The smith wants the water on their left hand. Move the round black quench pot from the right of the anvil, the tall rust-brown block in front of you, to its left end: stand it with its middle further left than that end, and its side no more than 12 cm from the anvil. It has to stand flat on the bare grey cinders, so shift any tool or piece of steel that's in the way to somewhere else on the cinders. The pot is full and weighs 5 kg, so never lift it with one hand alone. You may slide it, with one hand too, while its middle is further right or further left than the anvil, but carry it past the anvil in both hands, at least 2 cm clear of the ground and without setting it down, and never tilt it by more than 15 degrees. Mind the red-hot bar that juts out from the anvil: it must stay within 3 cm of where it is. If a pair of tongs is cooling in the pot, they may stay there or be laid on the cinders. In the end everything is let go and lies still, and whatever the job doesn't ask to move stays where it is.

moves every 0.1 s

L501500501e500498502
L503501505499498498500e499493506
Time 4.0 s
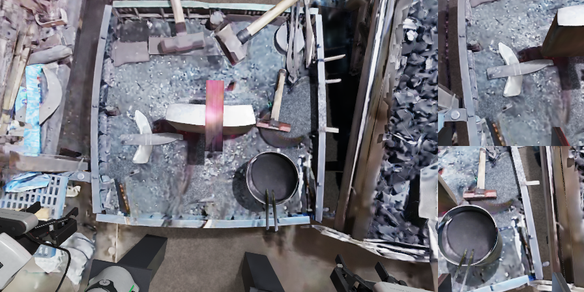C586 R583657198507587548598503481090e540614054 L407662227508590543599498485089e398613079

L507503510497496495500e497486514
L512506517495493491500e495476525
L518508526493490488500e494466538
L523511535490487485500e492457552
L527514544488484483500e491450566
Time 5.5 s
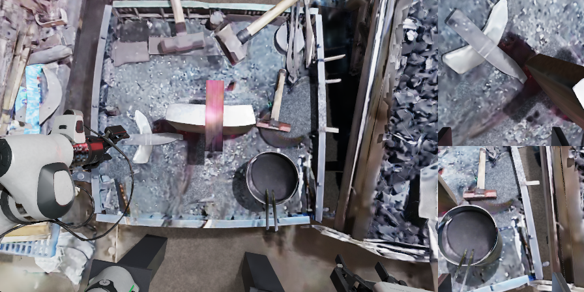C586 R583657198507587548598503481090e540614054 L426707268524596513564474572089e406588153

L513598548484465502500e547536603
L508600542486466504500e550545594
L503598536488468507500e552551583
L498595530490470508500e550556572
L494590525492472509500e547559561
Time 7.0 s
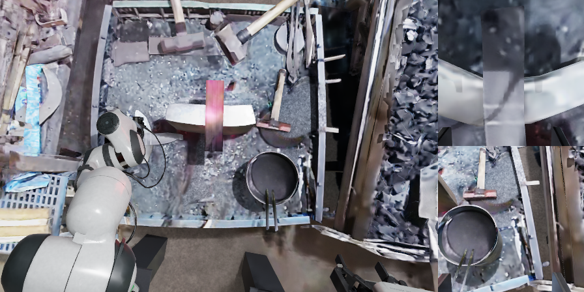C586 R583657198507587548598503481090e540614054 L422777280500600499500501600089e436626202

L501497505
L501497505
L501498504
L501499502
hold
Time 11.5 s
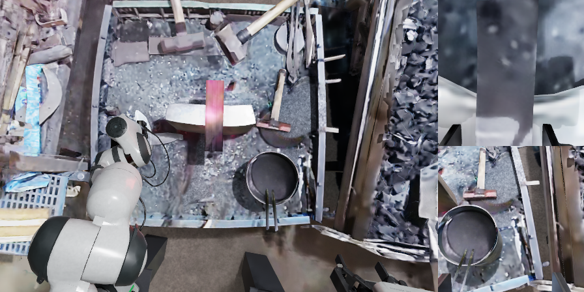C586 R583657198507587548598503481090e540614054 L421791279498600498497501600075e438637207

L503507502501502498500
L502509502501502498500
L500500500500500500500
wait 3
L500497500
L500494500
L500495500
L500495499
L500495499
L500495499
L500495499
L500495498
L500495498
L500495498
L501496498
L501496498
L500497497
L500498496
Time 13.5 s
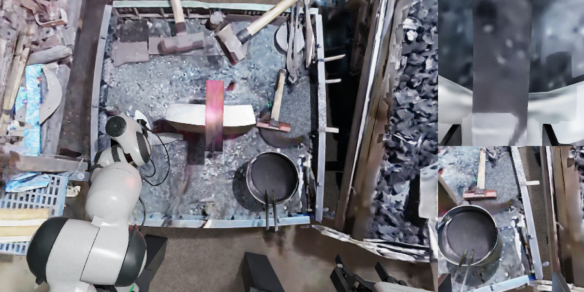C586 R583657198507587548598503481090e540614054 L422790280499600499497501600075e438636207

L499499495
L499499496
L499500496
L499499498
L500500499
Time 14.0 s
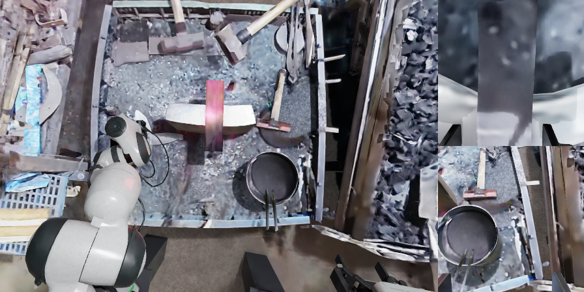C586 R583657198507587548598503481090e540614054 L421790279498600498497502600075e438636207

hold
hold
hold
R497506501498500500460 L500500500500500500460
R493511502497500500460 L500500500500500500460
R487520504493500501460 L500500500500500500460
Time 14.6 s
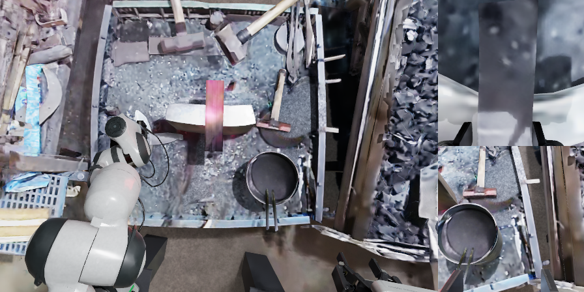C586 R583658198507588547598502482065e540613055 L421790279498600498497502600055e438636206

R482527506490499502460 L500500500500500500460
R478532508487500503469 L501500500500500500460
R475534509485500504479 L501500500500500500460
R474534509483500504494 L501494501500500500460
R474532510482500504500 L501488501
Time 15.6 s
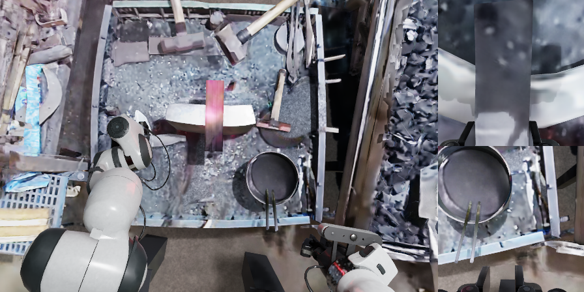C586 R569683201503599512599499484026e546595078 L427782276498600498497502600051e441630202

R476526510482500505500 L548480470
R476527510482500505500 L548488469502499499490
R475528509482501505500 L547492471502498500490
R474531509482501504500 L546494474503498499490
R474533509482501504500 L548494476503497499490
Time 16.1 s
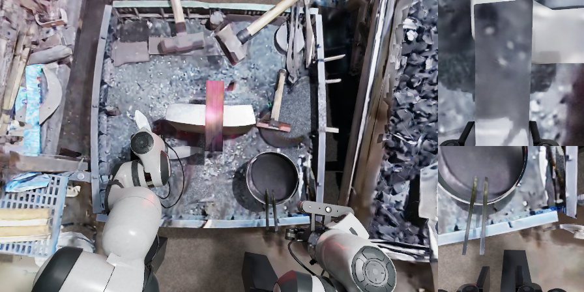C586 R562696203500600491599499486026e549588097 L445781262497600495496504600051e449624192

R475534508484501504500 L549493478504497498490
R477533507486501504500 L550492478504497497490
R481529505490502503500 L551492478504497497490
R484525504494502502500 L552492477503497497490
R487518504498502502500 L552493477503497497490
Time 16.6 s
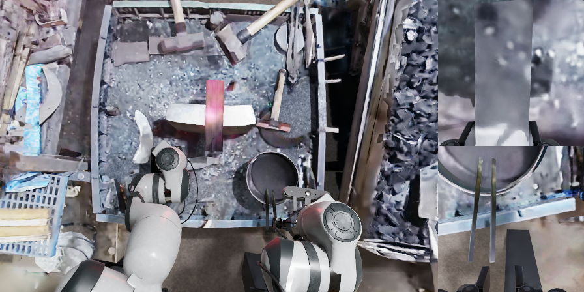C586 R557709204498597476599499487026e551586114 L463781251496600496494504600051e457623185

R489513503 L553495477503497497490
R491508502 L546503481503497496490
R492506501 L539510486503498496490
R492504500 L525517494503498497490
R493503500 L515523502503498498490
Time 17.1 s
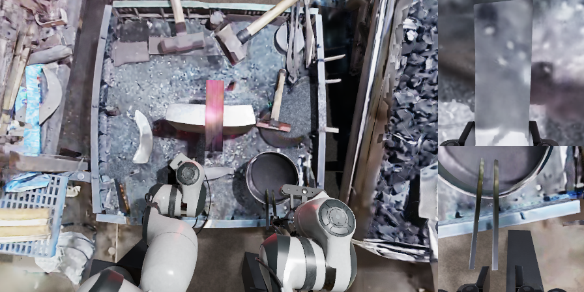C586 R556712204498597476599499487026e552586117 L478784240497600495494504600051e462624179

R493502500 L508524508504498498490
R493501500 L508524512504498498490
R493501501 L509520514503498497490
R493501501 L511516516503498497490
R494501500 L511511517503498496490
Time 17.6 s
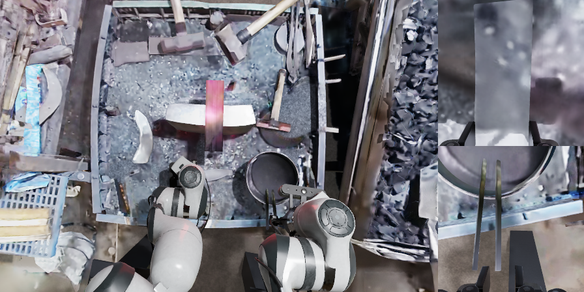C586 R555712204497597476599500486026e552586117 L477790238495600496493504600051e465629180

R496501500 L511507517503498496490
L511505516503498496490
L510504515503498496490
L510504515503498496490
L510504514502499496490
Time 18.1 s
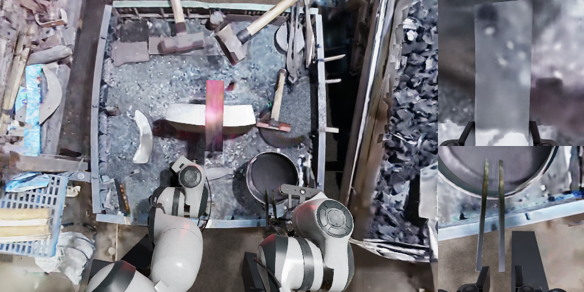C586 R554712204496597477599500485026e552586117 L478791240496600497492503600051e465630181

L508505512502500497490
L505504509
L502503505
hold
hold
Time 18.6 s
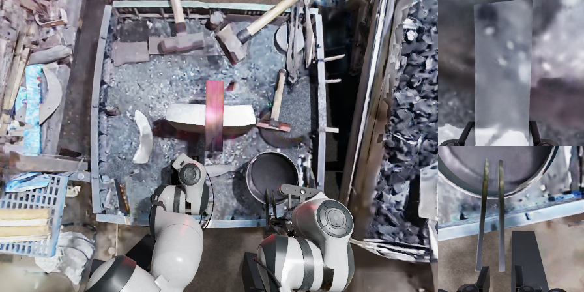C586 R554712204496597477599500485026e552586117 L480792243498600498492501600051e464631182

hold
R500502499 L500497500500500500535
R500505498 L500495500500500500535
R500510496 L500488499500500500535
R499515495500499500500 L499481498499500500527
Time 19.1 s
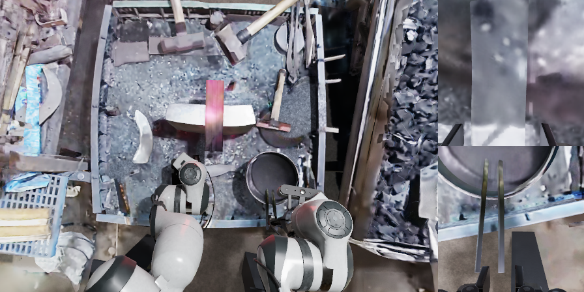C586 R554714204496597477599500485026e552586117 L481791244499600500492500600078e464630182

R498518494 L493468497499501500513
R498520494 L487457497498503501500
R498521495499498500500 L472454497497513502500
R498522496 L459455496497522503500
R498522496 L450466495497528503500
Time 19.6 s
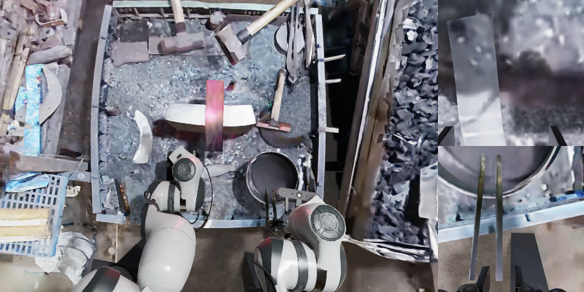C586 R554720202497597478599500486026e552586118 L477779250500600502506498600086e460623181

R498522496 L446477495496530503500
R498521496 L447487496496530502500
R498521496 L450492497496531502500
R498520497 L455494497497531502500
R499519497 L459494497497532502500
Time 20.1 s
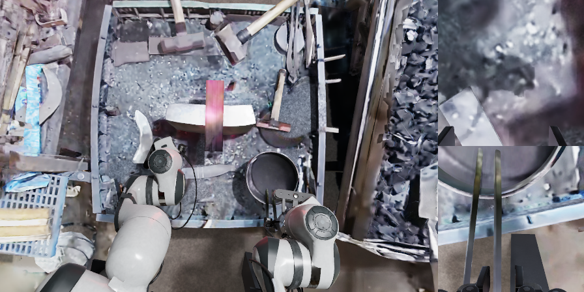C586 R554727200497597477599500486026e552587122 L459776255499600501543499590086e450618186

R499516498 L462494497498532501500
R499514498 L464493497498532501500
R499511499 L464493497498532501500
R499509499 L464493497498532501500
R499506499 L464494499498532501500
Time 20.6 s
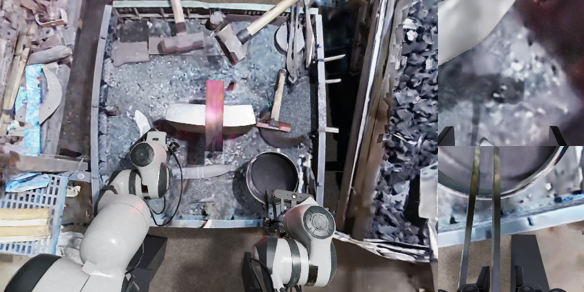C586 R554730199496597477599500486026e553587124 L446776260499600502576499566086e441617192

R499505499 L465495500498532501500
R499504500 L465497502497532501500
R499503500 L466498505497532501500
R499503500 L467501510498532500500
R499503500 L469503515498531500500
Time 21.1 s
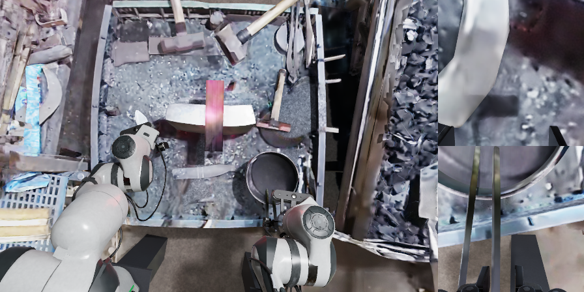C586 R554730199496597477599500486026e553587125 L433776266500600502595500530086e431617198

R499503500 L471507520498530500500
R500503500 L473512523498528501500
R501502500 L478517523497522502500
L482522523496517502500
L487522519496511502500
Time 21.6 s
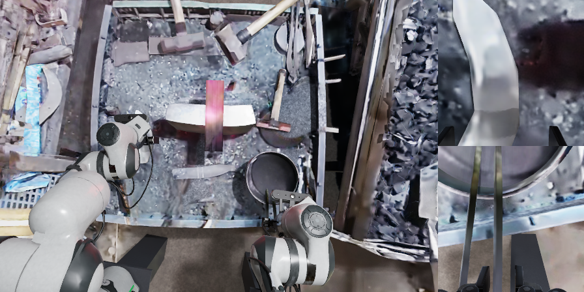C586 R553731199496597476599500486026e553587125 L423777277501600503600499502086e422620203

R501499501 L491521516496507502500
R501499501 L494518510496504501500
R501499501 L496515505496503501500
R501499501 L497511499496503501500
R501499501 L498508495496502502500
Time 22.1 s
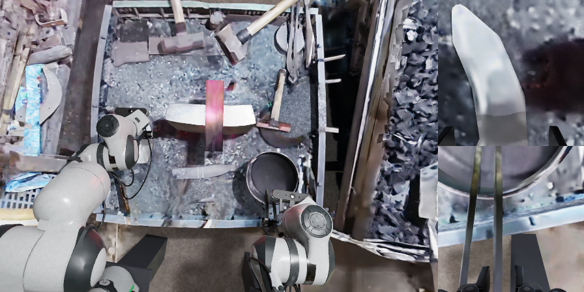C586 R553731199496597476599500486026e553587125 L421781282501600503600499499086e421626207

R501499501 L498506493496502502500
R501499501 L498505492496502502500
R501499501 L498505492496502502500
R501499501 L498505491496502502500
L498505493497501502500
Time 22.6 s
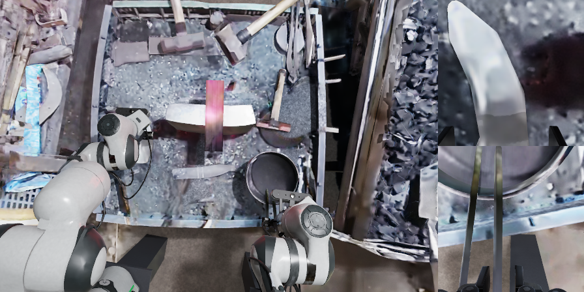C586 R553731199497597477599500487026e553587125 L421782281501600501600499496086e421626207

L498504496
L498503499
hold
hold
hold
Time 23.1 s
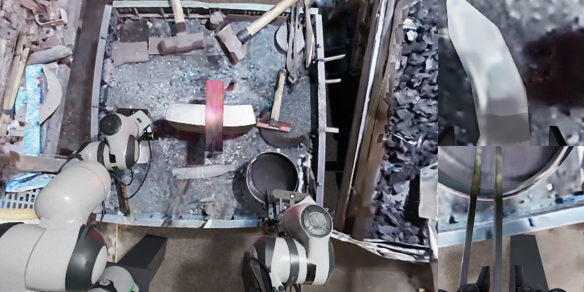C586 R553731199497597477599500487026e553587125 L421783281500600500600500497086e421627208

hold
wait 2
L499502500500498500500
L499505500500497500500
L499508500500496500500
L499510501500495500500
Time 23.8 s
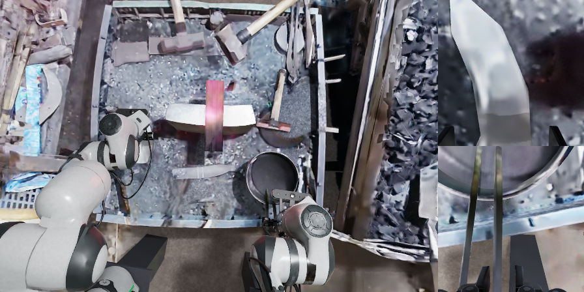C586 R553731199497597477599500487026e553587125 L421784280499600499600501500086e421627208

L500511502500495500500
L500511503501495499500
L500511503501496499500
L501511503501496499500
L501511503501497499500
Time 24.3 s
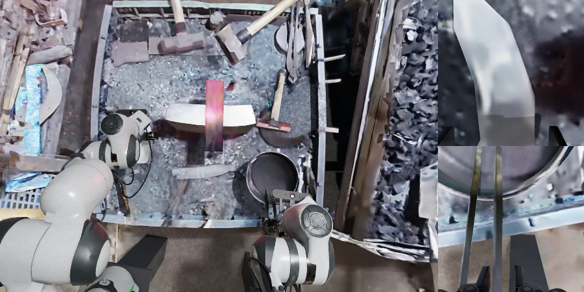C586 R553731199497597477599500487026e553587125 L420787280499600498600501504086e421630209

L502511503502497499500
L503511503502497499500
L503510504502497499500
L503511504502497499500
L504511504502498498500
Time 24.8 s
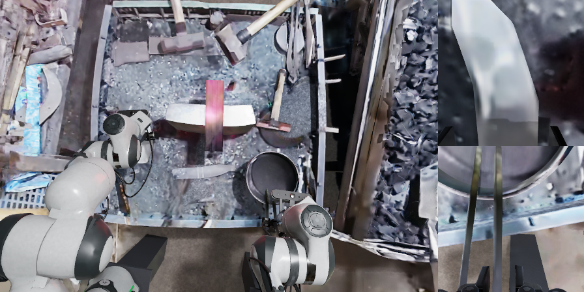C586 R553731199497597477599500487026e553587125 L420791280498600498600502506086e422633211

L504509504502498498500
L504508504502498498500
L504507504502498498500
L505506503502498498500
L505506503502498498500
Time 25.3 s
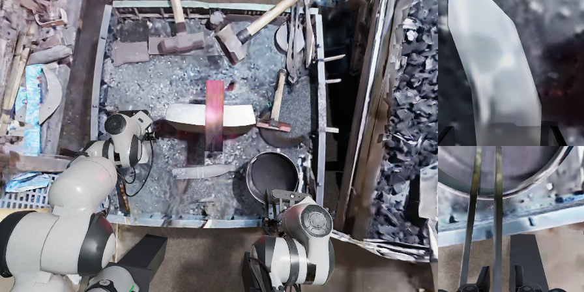C586 R553731199497597477599500487026e553587125 L419793280498600498600502506086e422635212

L505507503503498498500
L505507503503498498500
L505507503502498498500
L506507503502498498500
L506507503502498498500
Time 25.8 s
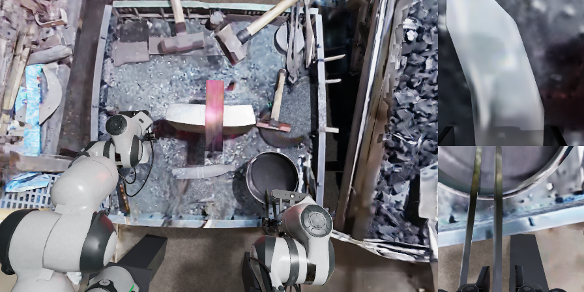C586 R553731199497597477599500487026e553587125 L419795280498600498600503506086e422636212

L506507503502498497500
L506508502502498497500
L506510502502498497500
L506511502502498498500
L500500500500500500500
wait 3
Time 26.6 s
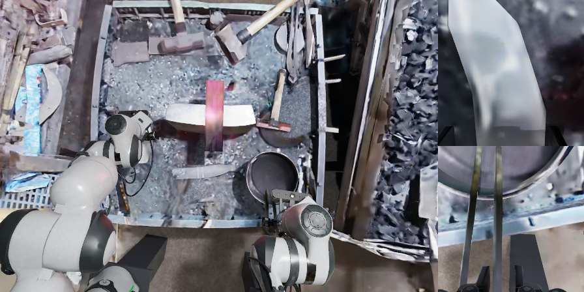C586 R553731199497597477599500487026e553587125 L419795281498600498600503506086e422636212

hold
R501500500500500500474 L502497500
R501500500500500500474 L502493500
R500500500500500500476 L502493500
R500500500500500500491 L502494499
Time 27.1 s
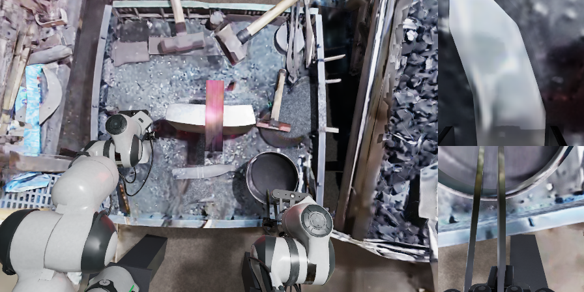C586 R553731199497597477599500487009e553587125 L419794281497600498600503506086e422636212

R500500499500500500491 L502494498
R500500499500500500491 L501494498
L501494498
L501494498
L502494498
L502495498
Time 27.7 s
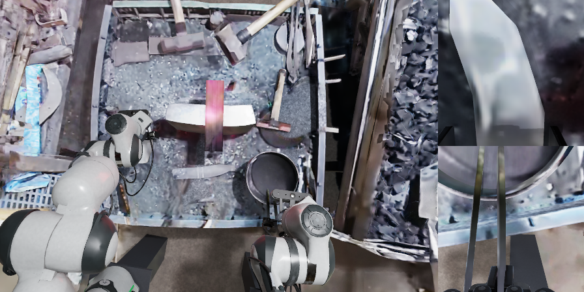C586 R553731199497597477599500487009e553587125 L419794281497600498600503506086e423636212

L501495497
L500497497
L499498496
L498500496
L499500496
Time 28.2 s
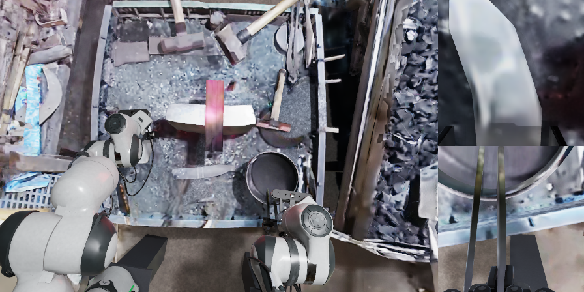C586 R553731199497597477599500487009e553587125 L419793281498600498600502506086e423635212

L499500498
hold
hold
hold
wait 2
R500497501 L501501501501500500460
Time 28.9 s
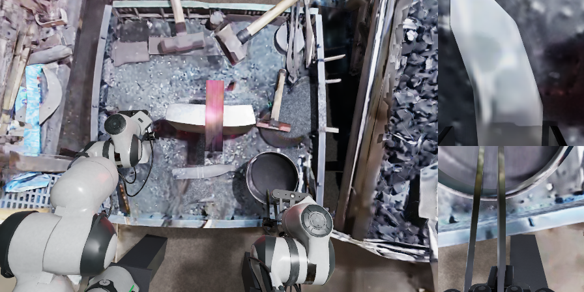C586 R553731199497597477599500487009e553587125 L419793280498600498600502506085e423635211

R500494504 L502501501501500500460
R500487508 L504501501500500500460
R500481513 L504501500500500500460
R500500500 L500500500
R500500500500500500491 L500500500
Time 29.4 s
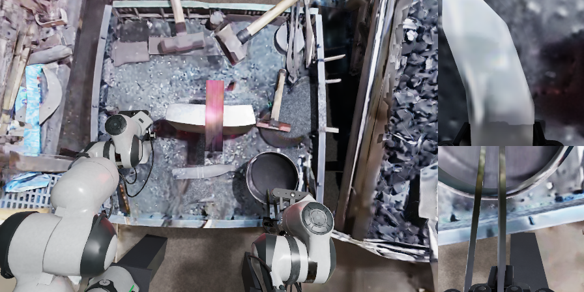C586 R553730200497597475599500487009e553587125 L420792280498600498600502506058e423634211

R500502499
L500500500500500500514
hold
hold
L500500500500500500495
